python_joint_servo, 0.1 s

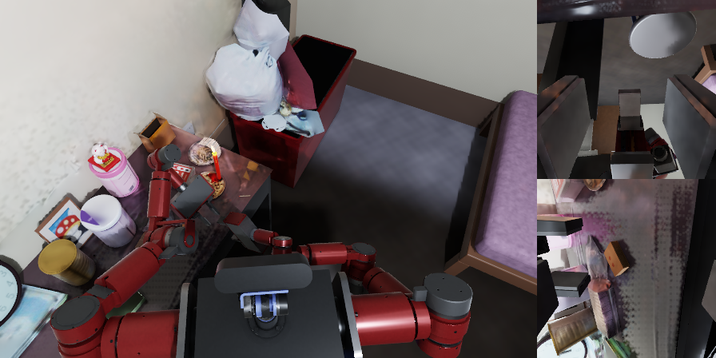R joints 145 -110 8 81 18 -63 -44, 373 116 110, 48 63 -61, -38 -48 -79, 78. L joints -148 -117 73 -53 -15 127 -78, 419 179 116, -42 -54 -73, 78 -62 0, 41. Camera -131 -9 1182, 55 -2 -84, -7 -100 -2
right.servo_j([2.539, -1.921, 0.148, 1.411, 0.314, -1.107, -0.762])
right.gripper.move(0.078)
left.servo_j([-2.586, -2.044, 1.280, -0.934, -0.261, 2.209, -1.355])
left.gripper.move(0.041)

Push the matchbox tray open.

left.gripper.move(0.043)
